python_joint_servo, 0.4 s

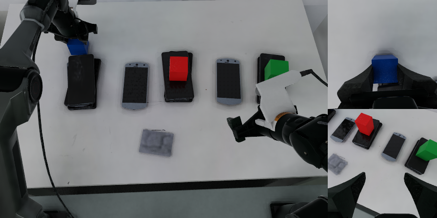R joints 25 61 -30 -6 31 7, 230 -199 115, 53 20 -83, 37 -93 1, 93. L joints -6 133 -114 -2 64 -3, 511 251 41, 17 2 -98, -2 -100 -2, 47. Camera -13 11 728, 40 -2 -92, -2 -100 1
right.servo_j([0.433, 1.065, -0.522, -0.108, 0.537, 0.116])
right.gripper.move(0.093)
left.servo_j([-0.101, 2.319, -1.995, -0.036, 1.121, -0.052])
left.gripper.move(0.047)

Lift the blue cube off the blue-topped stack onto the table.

right.servo_j([0.433, 1.065, -0.522, -0.108, 0.539, 0.116])
right.gripper.move(0.094)
left.servo_j([-0.095, 2.302, -1.978, -0.053, 1.079, -0.041])
left.gripper.move(0.042)
